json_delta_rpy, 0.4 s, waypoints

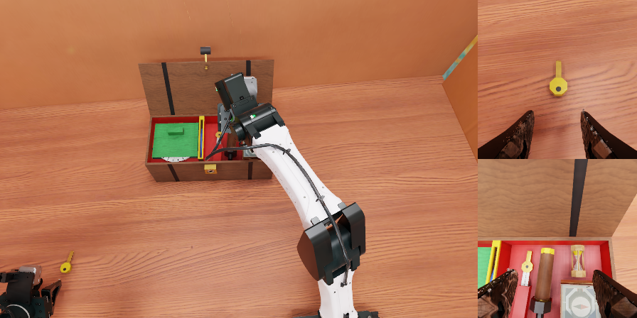R 516 -74 218, 62 1 -78, -5 -100 -5, 67. L 163 442 66, 64 -11 -76, -17 -99 0, 48. Camera 62 -36 909, 43 -3 -90, -9 -100 -1

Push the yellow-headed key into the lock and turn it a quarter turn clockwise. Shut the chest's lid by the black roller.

{"right": {"position": {"x": 68.0, "y": 51.7, "z": 78.0}, "rotation": {"roll": -2.9, "pitch": -32.0, "yaw": -0.8}, "grip": 0.60}, "left": {"position": {"x": 0.2, "y": -0.2, "z": 0.1}, "rotation": {"roll": -0.1, "pitch": -0.1, "yaw": 0.0}}}
